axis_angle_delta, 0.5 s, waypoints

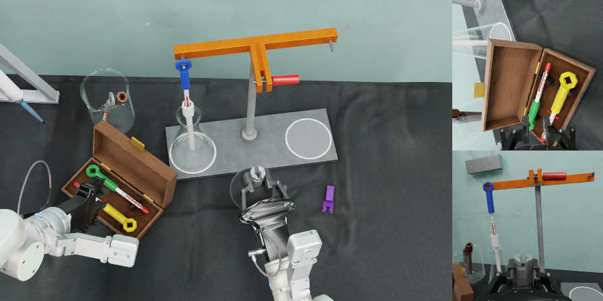R 524 -7 191, 92 33 19, 35 -93 -11, 24. L 517 274 80, 64 -29 -72, -70 19 -69, 20. Camera 106 15 1126, 45 3 -89, 7 -100 0

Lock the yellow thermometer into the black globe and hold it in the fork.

right position: 0.0 0.0 0.0; rotation: -0.06 0.05 -1.00 0.1; gripper: 1.2
left position: -2.5 -0.9 -2.7; rotation: 0.83 0.15 -0.54 16.6
